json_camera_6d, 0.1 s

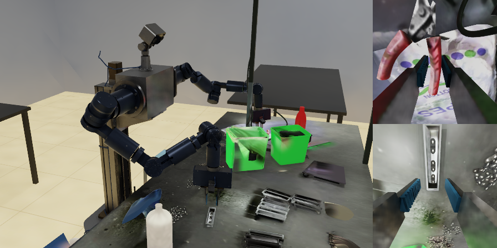R 109 336 1536, -1 94 34, -99 -7 16, 40. L 488 61 2382, 8 98 19, -91 15 -40, 22. Base. Camera 911, 0 -94 -34
{"right": {"position": [0.109, 0.336, 1.536], "rotation": [-0.168, 0.338, -0.926, -0.986, -0.066, 0.155], "gripper": 0.040}, "left": {"position": [0.488, 0.061, 2.382], "rotation": [0.417, 0.143, -0.897, -0.906, 0.149, -0.397], "gripper": 0.022}, "base": [0.000, 0.000, 0.000]}

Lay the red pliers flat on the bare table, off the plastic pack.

{"right": {"position": [0.109, 0.336, 1.536], "rotation": [-0.166, 0.339, -0.926, -0.986, -0.066, 0.153], "gripper": 0.040}, "left": {"position": [0.488, 0.051, 2.378], "rotation": [0.418, 0.143, -0.897, -0.905, 0.149, -0.398], "gripper": 0.000}, "base": [0.000, 0.000, 0.001]}
